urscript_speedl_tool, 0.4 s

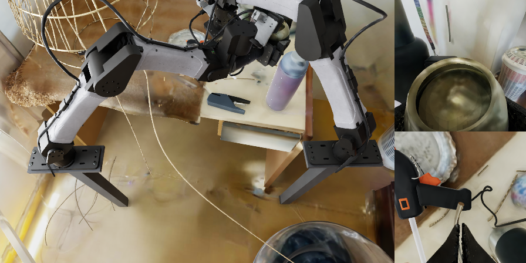R 64 673 681, -2 96 29, 81 -16 56, 6. L 213 575 582, 75 18 63, 64 -2 -76, 78. Camera 748, -2 90 44, 100 2 0

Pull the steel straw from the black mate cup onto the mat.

speedl(in_tool([0.073, -0.041, -0.035, 0.20, 0.23, 0.04]), a=5) # right
rq_move(255) # right
speedl(in_tool([-0.024, -0.005, 0.006, 0.02, -0.06, 0.02]), a=5) # left
rq_move(119) # left
